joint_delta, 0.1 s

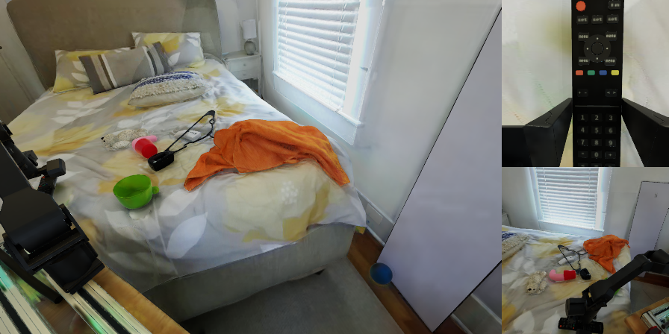R joints 81 145 104 -35 6 19, 510 -101 61, 23 -13 -96, -49 -87 0, 44. Camera -428 26 535, 47 -66 -58, -84 -53 -8

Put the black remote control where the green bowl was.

R500504499505500497489
